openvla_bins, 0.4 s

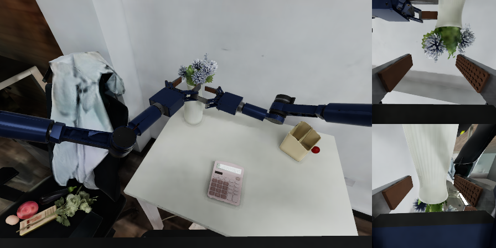R 68 -142 804, -85 -38 36, -52 62 -58, 73. L 16 -155 660, 55 -59 59, -83 -38 40, 75. Base. Camera 678, 0 -69 -73

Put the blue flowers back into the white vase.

134 130 125 128 128 128 255 128 128 128 128 128 128 255 128 128 128
